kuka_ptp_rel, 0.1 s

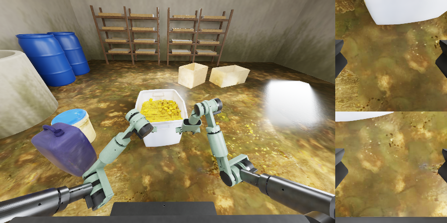R joints 141 -104 -89 -90 -11 114 17, 625 -147 511, 42 -1 -91, 0 -100 1, 75. L joints 44 113 -61 -92 13 113 -47, 622 125 528, 52 0 -85, 1 -100 1, 75. Torso joints 229. Base. Camera 102 -2 1097, 79 -2 -61, -1 -100 2

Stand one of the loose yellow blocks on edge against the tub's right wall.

R: PTP_REL {A1 0.06, A2 -0.31, A3 -0.15, A4 0.17, A5 -0.10, A6 0.09, A7 0.12}
L: PTP_REL {A1 -1.91, A2 -0.34, A3 2.61, A4 1.25, A5 -3.35, A6 0.33, A7 -3.58}
